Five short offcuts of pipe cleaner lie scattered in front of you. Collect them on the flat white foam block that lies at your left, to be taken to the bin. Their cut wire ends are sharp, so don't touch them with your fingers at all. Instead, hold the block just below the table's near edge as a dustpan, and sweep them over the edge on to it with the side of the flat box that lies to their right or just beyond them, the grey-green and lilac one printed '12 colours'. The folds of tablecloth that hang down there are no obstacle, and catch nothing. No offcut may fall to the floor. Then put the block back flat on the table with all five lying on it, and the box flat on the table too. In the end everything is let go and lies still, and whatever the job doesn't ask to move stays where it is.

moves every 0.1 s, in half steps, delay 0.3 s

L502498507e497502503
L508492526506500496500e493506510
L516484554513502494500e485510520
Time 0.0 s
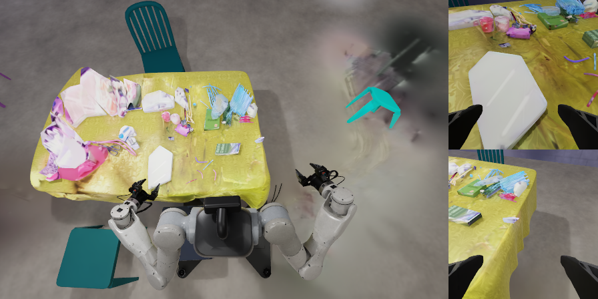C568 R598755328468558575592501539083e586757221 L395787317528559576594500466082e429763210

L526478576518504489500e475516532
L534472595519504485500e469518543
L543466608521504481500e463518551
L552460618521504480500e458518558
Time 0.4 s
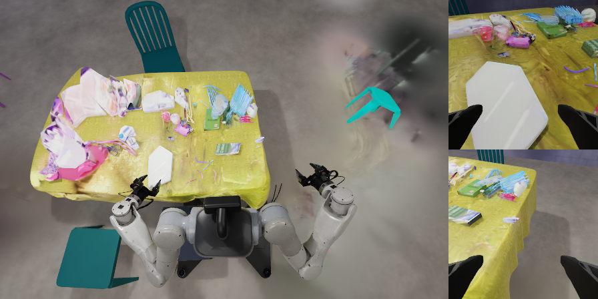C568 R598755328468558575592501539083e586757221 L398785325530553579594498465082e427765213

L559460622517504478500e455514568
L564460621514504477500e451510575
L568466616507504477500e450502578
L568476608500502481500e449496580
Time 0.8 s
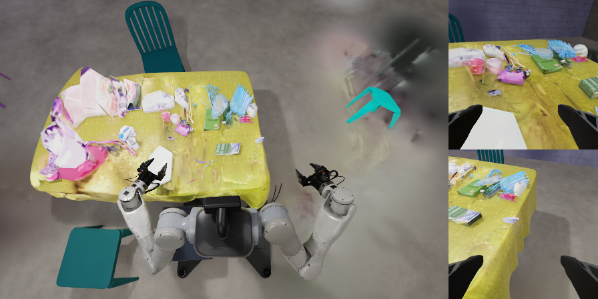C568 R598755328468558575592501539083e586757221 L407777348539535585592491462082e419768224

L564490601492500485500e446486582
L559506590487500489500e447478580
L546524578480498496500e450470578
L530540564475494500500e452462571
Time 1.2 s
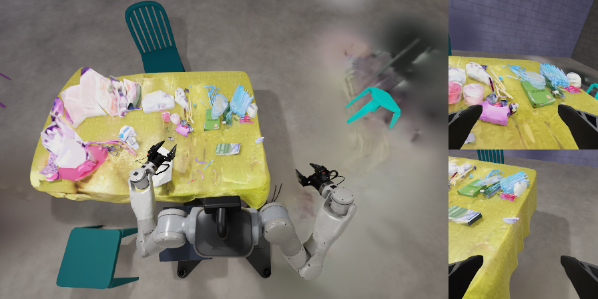C568 R598755328468558575592501539083e586757221 L422770372545525586589478460082e408768240

L507554549470488507500e454454565
L485566535468486515500e457450555
L462572521467484519500e461446550
L436572509466480521500e464444541
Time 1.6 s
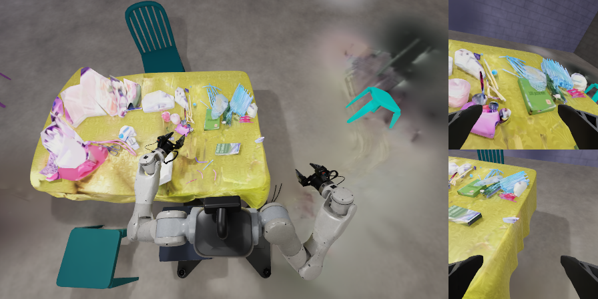C568 R598755328468558575592501539083e586757221 L430776387542537583590469468082e398761256

L418568495467476523500e467446531
L404560484469476526500e472448522
L401552474471478524500e476452517
L398540471476478522500e480456510
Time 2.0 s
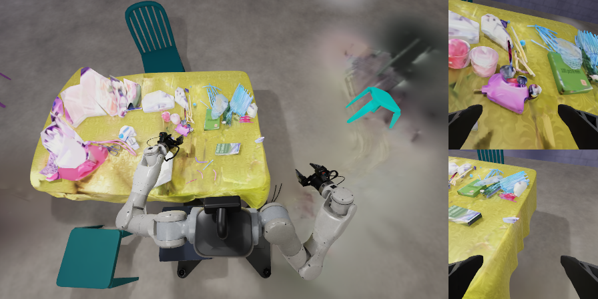C568 R598755328468558575592501539083e586757221 L421791390525561575596476487082e390750265

L405532467479478520500e484462505
L419522470482482517500e488470505
L442514477488488511500e491480501
L464506486494492506500e494488498
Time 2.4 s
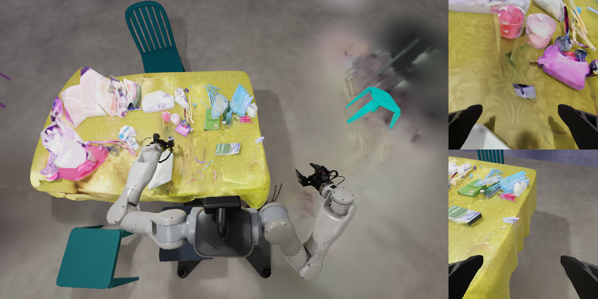C568 R598755328468558575592501539083e586757221 L401801385502577563599492507082e385741268

L485502493e498494499
L494500498
hold
hold
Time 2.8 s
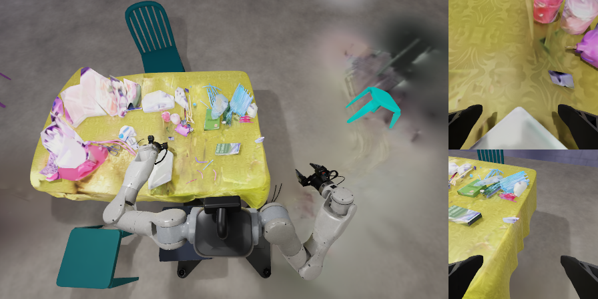C568 R598755328468558575592501539083e586757221 L391804381492582557599499515082e383737269

hold
L497510501
L500524500
L501530498
L501530498
L500530500
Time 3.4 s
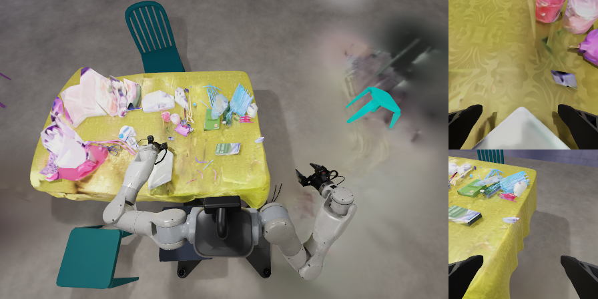C568 R598755328468558575592501539083e586757221 L391805381491582557599500516082e383737269

L501530498
L501526496
L502524494500502500500
L507518492500504500500
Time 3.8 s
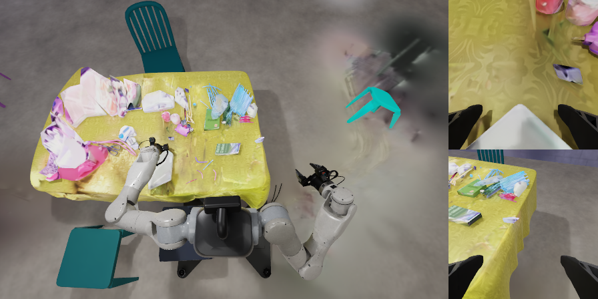C568 R598755328468558575592501539083e586757221 L391811381491582557599500515082e384739270

L509512486498506499500
L514504483500510500500
L519500479499512502500
L522502478500512500500
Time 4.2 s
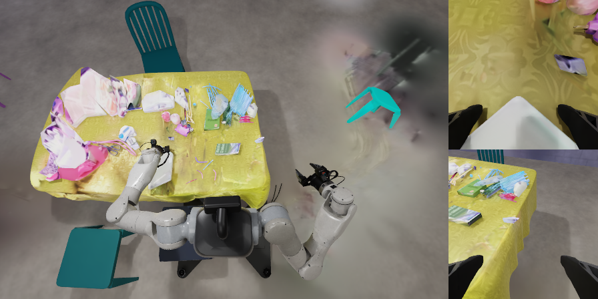C568 R598755328468558575592501539083e586757221 L392815380492582557599500514082e384740269

L524502478500514500500
L523504476498514499500
L524504478498514499500
L524504478500514500500
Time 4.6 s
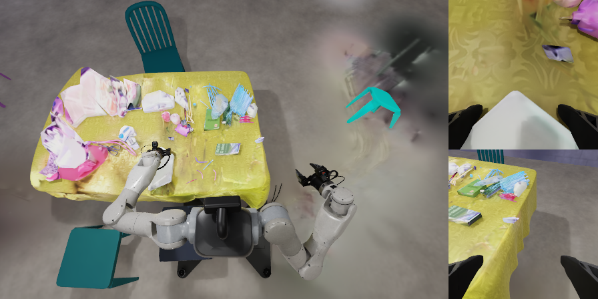C568 R598755328468558575592501539083e586757221 L395814376497581558600500506082e383737266

L524502476500516500500
L523504474498516499500
L521504475498516499500
L521504473498516499500
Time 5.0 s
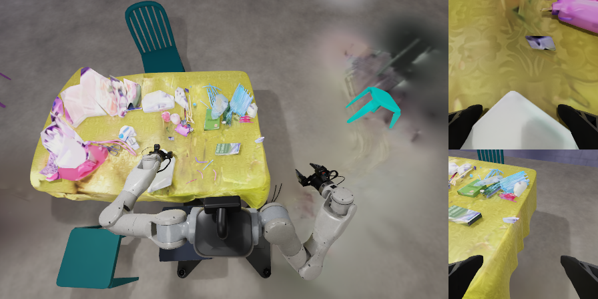C568 R598755328468558575592501539083e586757221 L399814372502581558600500496082e381733264

L519504473498514499500
L519504473500514500500
L519504473500516500500
L519504473498516499500
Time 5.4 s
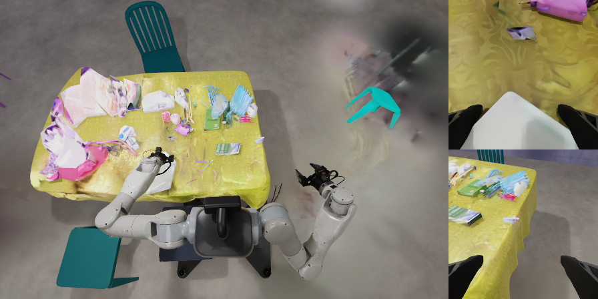C568 R598755328468558575592501539083e586757221 L403814367510582557599500484082e379729261

L517504472497514501500
L517502472497514501500
L517502472498514499500
L516504471500516500500
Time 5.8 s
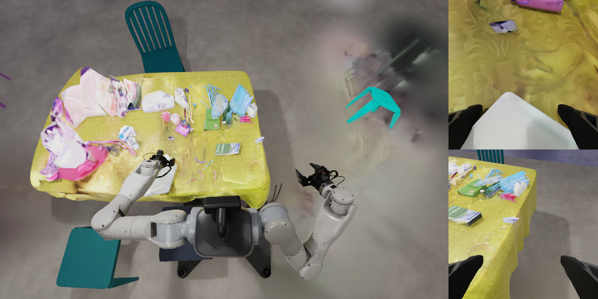C568 R598755328468558575592501539083e586757221 L406814363515581556597500475082e378725259

L514504469500516500500
L514504469498514499500
L514504469498514499500
L512504468498516499500
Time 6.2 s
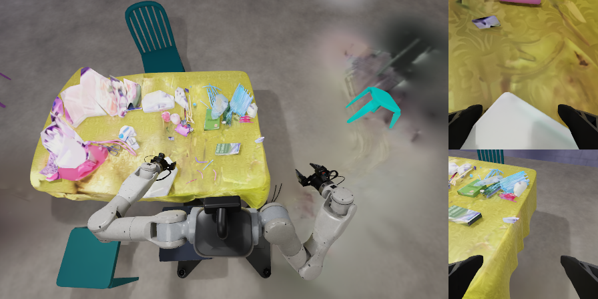C568 R598755328468558575592501539083e586757221 L409814357521581554593501463082e378721257

L510504470498516499500
L510504470498514499500
L510504468498514499500
L510504468497514501500
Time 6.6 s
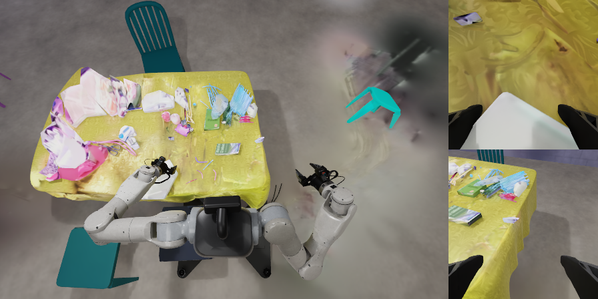C568 R598755328468558575592501539083e586757221 L411814351527581551589500453082e377716256

L507504477497510501500
L506502483498506499500
L504498489
L502494492
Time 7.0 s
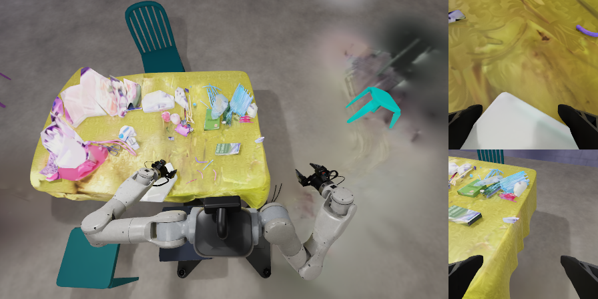C568 R598755328468558575592501539083e586757221 L412814347531582549585500447082e377713255

L503450497
L503410499
L505434504
L508482501
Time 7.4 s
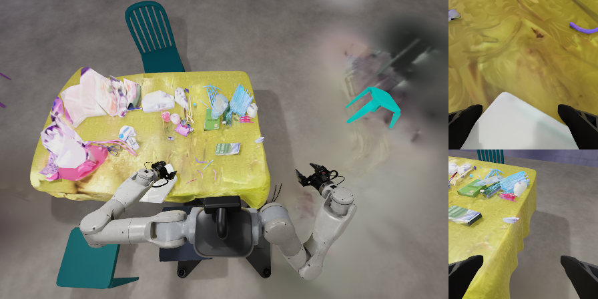C568 R598755328468558575592501539083e586757221 L412812345531582547584500445082e377710254

L505500497
hold
hold
R492506506500496500500
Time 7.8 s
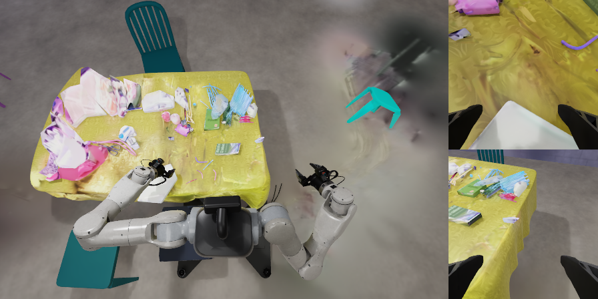C568 R598755328468558575592501539083e586757221 L412802345532582548584500445082e377703252

R482510511499492497500
R478512516499490497500e517478493
R478512516499490497500e518474489
R478518510496490499500
R477516512498490499500
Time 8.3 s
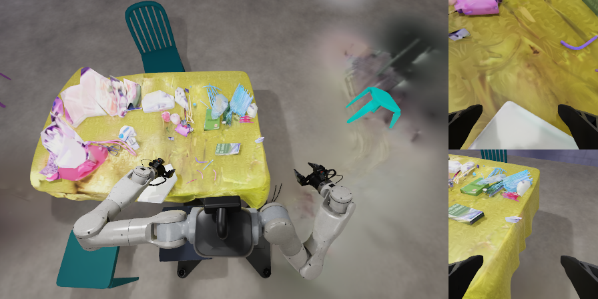C568 R595756329466558574591500542083e587756221 L412802345532582548583500445082e377703252

R479516514499490497500
R479514514499490497500e516484501
R479512514499492497500e518482502
R479516512498492499500
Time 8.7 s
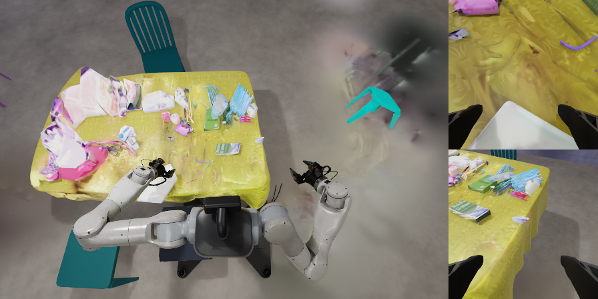C568 R590760332461560570587500549083e591753221 L412802345532582548583500445082e377703252

R477514514498490499500
R479514514499490497500
R478512516499490497500
R478514516499490497500
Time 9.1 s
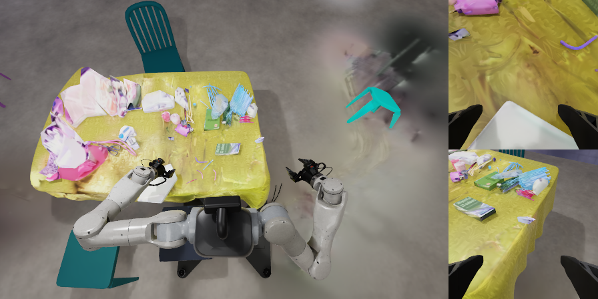C568 R586762335457561567584499555083e594751223 L412802345532582548583500445082e377703252

R478514516501490498500
R479514514501490498500e518486510
R481512515499490497500e522484511 L500500494503500505500
R479516512496490499500 L497500489506500508500
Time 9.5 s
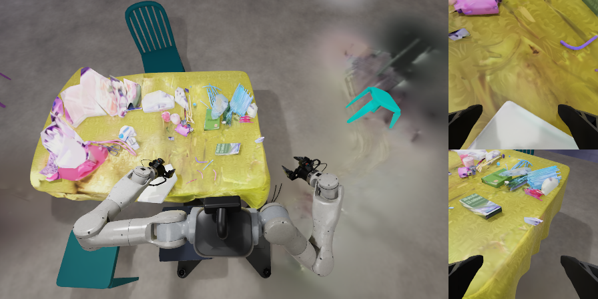C568 R582765338454562564580498560083e597750225 L412802345532582548583500445082e377702252

R479514514498492499500 L499500485506500508500
R479512514499492497500 L499500485503500509500
R479512514499490497500 L499498479505500512500
R479514514501490498500 L498498474508498515500
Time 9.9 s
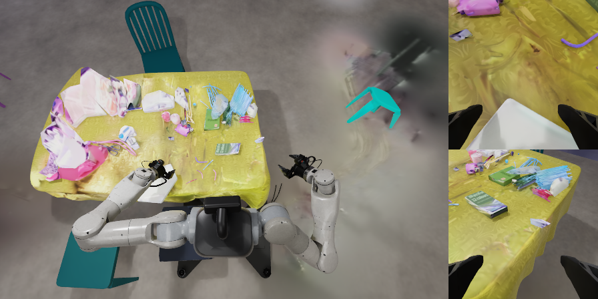C568 R577768341450563559575498566083e601748229 L412802343528582550584505445082e378700251

R479514514501490498500 L499500470509498518500
R481512513498492499500 L501500471508498515500
R481512515499492497500 L501498471506498514500
R479514514499490497500 L498498472507498517500
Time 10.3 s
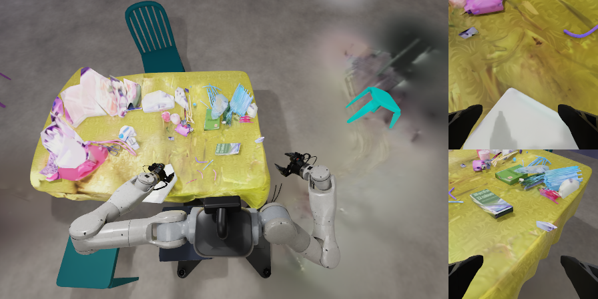C568 R573770343447564556571497570083e603747232 L411802339519582554583515447082e379695250

R479514514499490497500 L501498471509500518500
R481512515498492499500 L500498473508500515500
R479510514498490499500 L500498473506498514500
R479512514501490498500 L498498472508498515500
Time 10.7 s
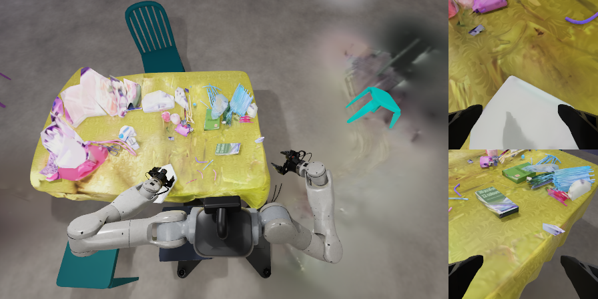C568 R569773346445565552566497575083e606746237 L410801334508580559581529450082e380691249

R479514514501490498500 L499498470508498515500
R479514514498492499500e517482526 L498498472508498515500
R481512515499492497500 L499498470508498515500
R481514513499490497500 L499500470506498514500
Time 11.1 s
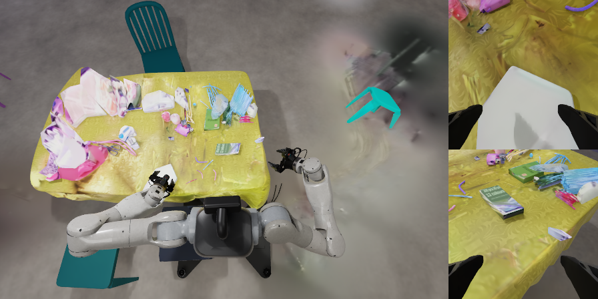C568 R565775349442566548561496579083e609744242 L409800328498577564578541453082e381689250

R479514514499490497500 L499500470506498514500
R481512515499490497500 L498498472508498515500
R479512514498490499500 L499500470506498513500
R480514517499492497500 L499500470506498513500
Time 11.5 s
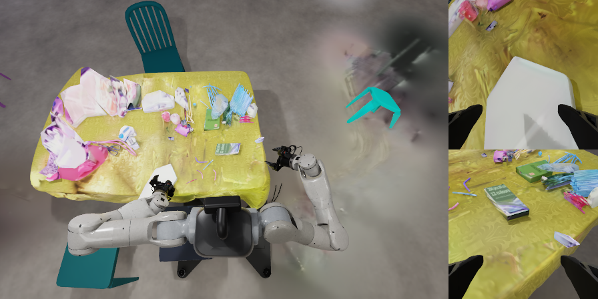C568 R560778352440568543555496583083e612741248 L407799322486571569572555458082e380690251

R478514516499490497500 L497498470506498514500
R479512514499490497500 L499498470505498512500
R481512515499492497500 L499498470505498512500
R479512514501490498500 L499496470505498512500
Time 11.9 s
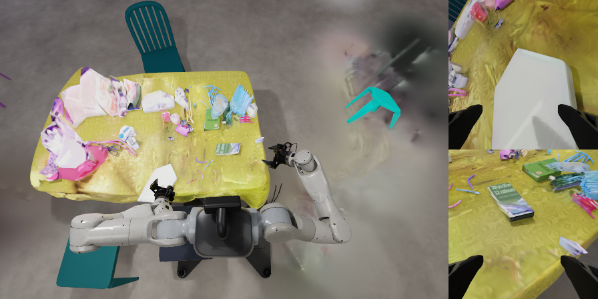C568 R556780355438569538550497587083e614738254 L407799317479566572567563462082e379693252

R481512515501490498500 L498498468505498512500
R481512515498492499500 L497498470505498512500
R480512517498492499500 L498498472505498512500
R480512517501490498500 L497498472505498512500
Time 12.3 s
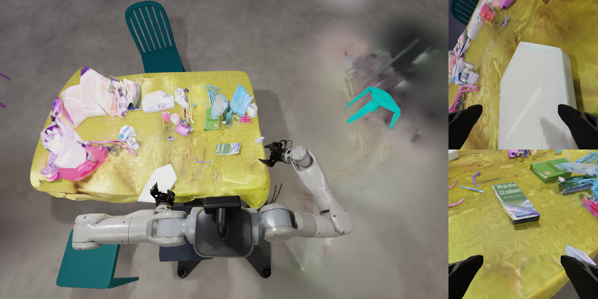C568 R551784357436570533543496590083e615735262 L405798311471559575560572466082e378699253

R478510516501490498500 L495500471505498512500
R477510514499490497500 L492500472505498512500
R478510516498490499500 L494498473505498510500
R478510516500492500500 L495498471505498510500
